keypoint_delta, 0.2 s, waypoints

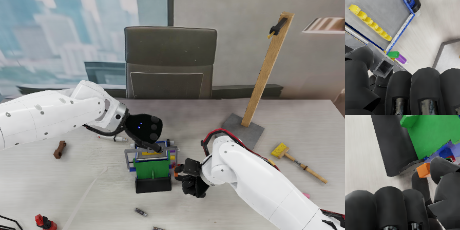R 20 654 348, -71 30 64, 2 -89 45, 11, tips -11 -137 188, -4 -152 186, -19 -117 104, -8 -115 99, 5 -116 88. L -67 562 389, 0 100 -1, 99 0 12, 16, tips -13 143 197, -10 162 190, -13 122 113, 1 121 103, 13 122 90. Camera 695, 0 73 69, 100 0 0

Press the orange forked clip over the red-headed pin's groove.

R498501505500489505499510495t500500500i500500500r500500500 L499502500482500497515500501t500500500i500500500
